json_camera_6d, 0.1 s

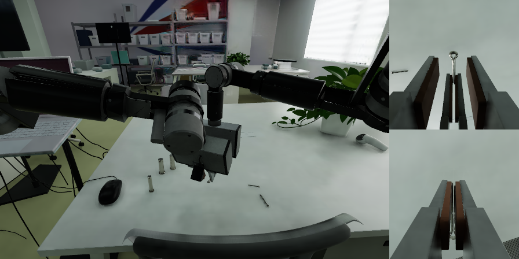R 59 133 585, 2 91 42, 91 16 -39, 3. L 37 135 534, 19 66 73, -91 -16 38, 20. Base. Camera 458, -2 -91 -42
{"right": {"position": [0.059, 0.133, 0.585], "rotation": [0.418, -0.387, 0.822, 0.908, 0.156, -0.388], "gripper": 0.003}, "left": {"position": [0.037, 0.135, 0.534], "rotation": [-0.369, 0.732, -0.573, -0.910, -0.160, 0.382], "gripper": 0.020}, "base": [0.000, 0.000, 0.000]}

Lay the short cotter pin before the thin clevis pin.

{"right": {"position": [0.059, 0.133, 0.586], "rotation": [0.418, -0.387, 0.822, 0.908, 0.156, -0.388], "gripper": 0.000}, "left": {"position": [0.040, 0.146, 0.545], "rotation": [-0.372, 0.732, -0.571, -0.909, -0.163, 0.383], "gripper": 0.017}, "base": [0.000, 0.000, 0.000]}
